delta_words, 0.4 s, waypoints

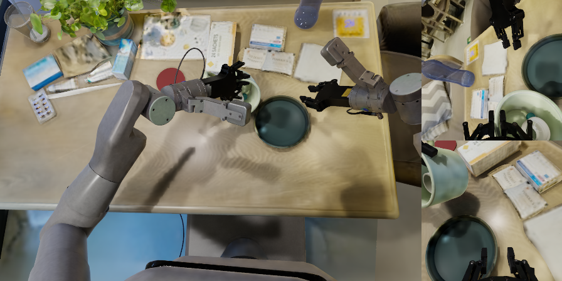R 177 775 313, -58 73 37, 64 12 76, 31. L 8 710 332, 72 54 43, -9 69 -72, 9. Camera 865, -10 96 25, 99 10 0

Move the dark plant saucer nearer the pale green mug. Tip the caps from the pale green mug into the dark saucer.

R right 84 up 79 near 11 tipaway 6 ccw 4 open 1 L right 87 down 4 near 1 tipaway 20 cw 12 tipleft 3 close 9
